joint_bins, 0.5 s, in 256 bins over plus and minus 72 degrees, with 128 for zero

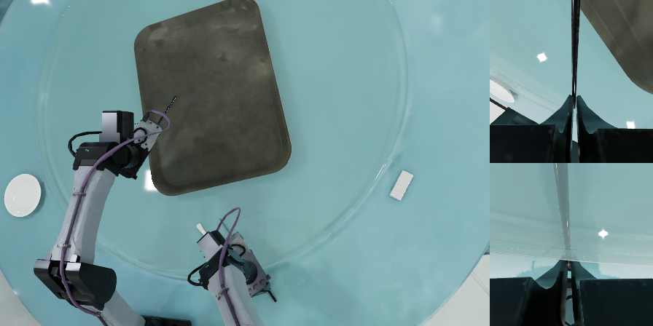R joints 47 105 59 -58 -1 8, 139 -69 -14, -18 -15 -97, 62 -79 1, 5. L joints 0 126 113 -66 -19 32, 440 304 79, 18 33 -93, -46 -80 -37, 3. Camera 304 -209 909, 17 22 -96, 4 -98 -21

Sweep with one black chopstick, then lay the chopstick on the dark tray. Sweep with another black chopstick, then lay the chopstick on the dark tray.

134 132 132 125 131 110 0 111 138 135 153 124 155 0
